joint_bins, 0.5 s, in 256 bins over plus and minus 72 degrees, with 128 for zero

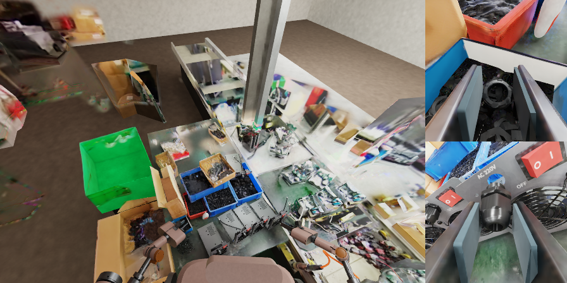R joints 89 -54 -93 -91 95 49 -31, 432 -331 153, 60 68 -41, 41 -71 -57, 23. L joints -68 -80 109 -111 -25 29 27, 453 256 46, 72 -49 -50, -57 -82 0, 22. Camera -60 61 1315, 70 3 -71, 5 -100 0

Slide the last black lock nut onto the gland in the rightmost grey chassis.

131 127 126 130 127 128 128 40 146 122 129 108 143 132 130 53
